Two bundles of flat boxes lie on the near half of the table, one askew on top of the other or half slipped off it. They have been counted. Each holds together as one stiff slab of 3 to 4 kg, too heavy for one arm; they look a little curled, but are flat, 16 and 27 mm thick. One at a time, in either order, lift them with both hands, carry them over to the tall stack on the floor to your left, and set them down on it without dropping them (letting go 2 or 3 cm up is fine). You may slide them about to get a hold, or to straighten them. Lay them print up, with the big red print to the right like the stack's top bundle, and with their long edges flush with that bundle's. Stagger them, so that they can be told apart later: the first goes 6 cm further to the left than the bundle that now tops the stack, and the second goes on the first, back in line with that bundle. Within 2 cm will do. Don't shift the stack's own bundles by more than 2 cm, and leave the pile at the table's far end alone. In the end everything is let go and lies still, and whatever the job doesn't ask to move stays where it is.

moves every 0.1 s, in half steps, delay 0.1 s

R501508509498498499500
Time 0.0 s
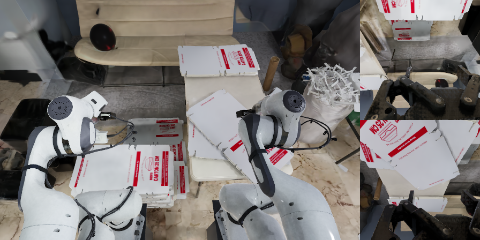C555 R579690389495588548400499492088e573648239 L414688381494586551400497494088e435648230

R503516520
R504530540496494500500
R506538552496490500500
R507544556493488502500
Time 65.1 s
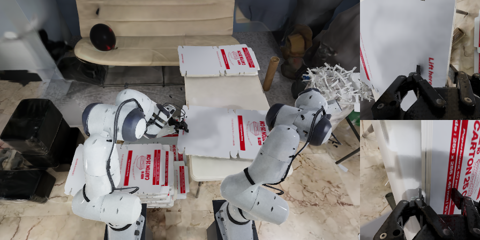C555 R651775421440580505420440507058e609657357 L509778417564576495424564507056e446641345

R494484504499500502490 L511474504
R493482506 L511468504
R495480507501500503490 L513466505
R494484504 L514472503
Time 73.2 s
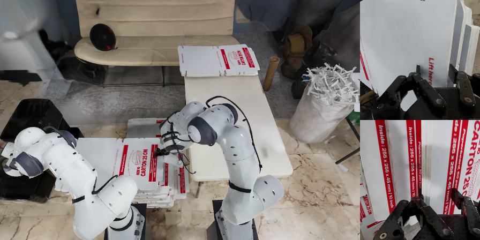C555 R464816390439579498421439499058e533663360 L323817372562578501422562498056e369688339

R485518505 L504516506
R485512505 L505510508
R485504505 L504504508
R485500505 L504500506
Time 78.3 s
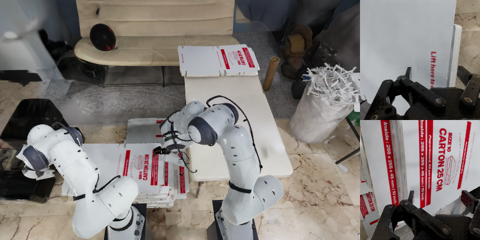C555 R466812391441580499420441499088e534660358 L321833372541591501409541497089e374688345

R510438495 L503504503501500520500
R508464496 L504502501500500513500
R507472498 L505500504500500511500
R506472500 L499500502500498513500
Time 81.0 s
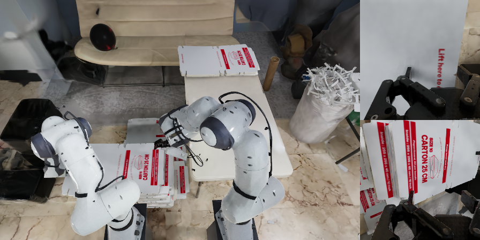C555 R470791391441581498419441499088e542643348 L323835374513599500401513497089e384679352

L507508503
L511504504
L518500504
L522498504
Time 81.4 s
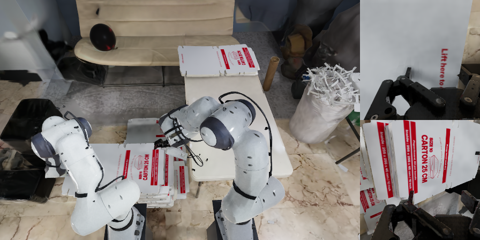C555 R470791391441581498419441499088e542643348 L324836374512599501401512497089e384679352

L525502503
L530506505
L538508506
L544508508
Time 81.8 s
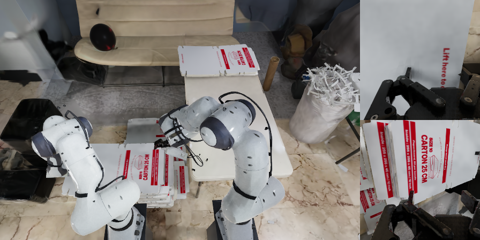C555 R470791391441581498419441499088e542643348 L325835375510599501401510497089e385679352

L547504507
L554504510500502494500e514488508
L558502511500500494500
L567502515498502493500e520484510
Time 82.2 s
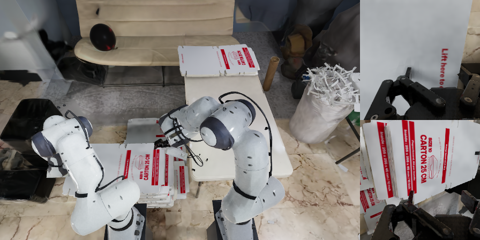C555 R470791391441581498419441499088e542643348 L326835374510600501401510496089e385678352

L563496513
L548502509e516490508
L550504508500500494500
L541500509
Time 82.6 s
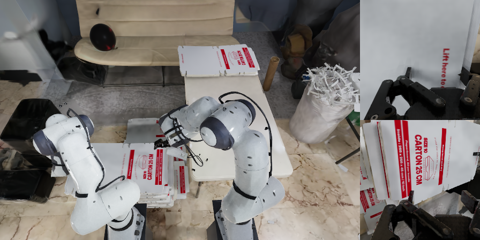C555 R470791391441581498419441499088e542643348 L333835376510599500401510497089e387676353

L537500505
L540496507
L542500507
L538504508
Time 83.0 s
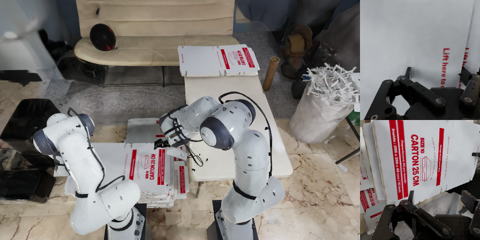C555 R470791391441581498419441499088e542643348 L336835376511599501401511497089e388675353

L532508506
L534508506
L540506507500500494500
L542504507498500493500
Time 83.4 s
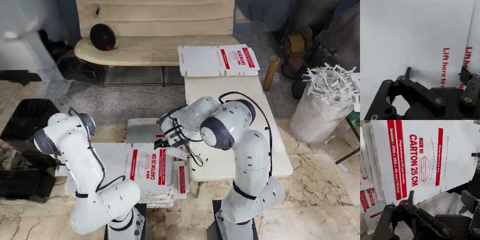C555 R470791391441581498419441499088e542643348 L337835377509600501400509497089e389674354

L542498507498500493500
L540500507498498493500
L530500505
L525504503
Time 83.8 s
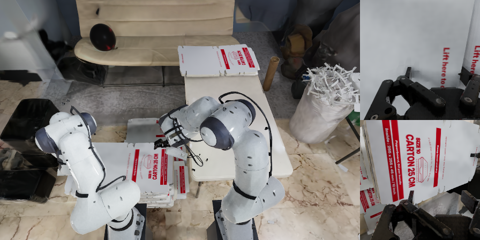C555 R470791391441581498419441499088e542643348 L340835377510599500401510497089e390674354

L522504504
L522508504
L500500500500500500500
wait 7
L489496500
L477492500
L475466499
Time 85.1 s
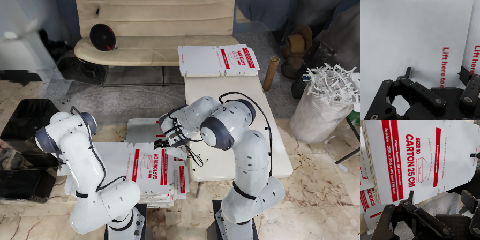C555 R470791391441581498419441499088e542643348 L339835377510599501401510497089e390673354

L484444498
L494412498
L498398495
L498430493
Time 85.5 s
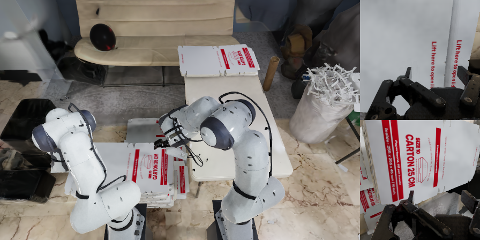C555 R470791391441581498419441499088e542643348 L336821378510599501401511497089e393665352

L498468493
L496486494
L494470498
L496472499
